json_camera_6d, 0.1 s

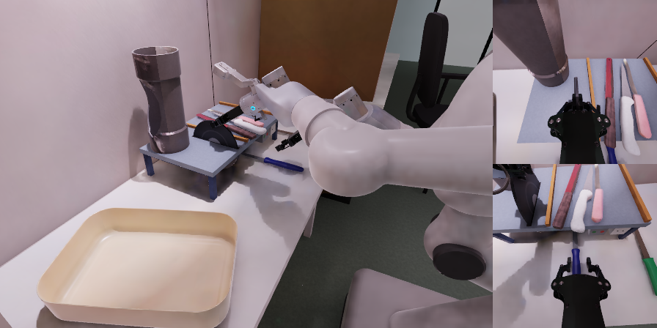R 122 -65 955, -64 36 67, 52 -45 73, 38. L -97 -125 894, -71 27 64, 49 -46 74, 6. Camera 541, 0 -84 -54
{"right": {"position": [0.122, -0.065, 0.955], "rotation": [-0.567, -0.818, -0.099, 0.516, -0.446, 0.731], "gripper": 0.038}, "left": {"position": [-0.097, -0.125, 0.894], "rotation": [-0.502, -0.842, -0.197, 0.488, -0.464, 0.739], "gripper": 0.006}}

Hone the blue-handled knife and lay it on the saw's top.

{"right": {"position": [0.131, -0.047, 0.956], "rotation": [-0.586, -0.804, -0.102, 0.500, -0.457, 0.735], "gripper": 0.039}, "left": {"position": [-0.097, -0.124, 0.894], "rotation": [-0.503, -0.841, -0.198, 0.488, -0.465, 0.739], "gripper": 0.000}}
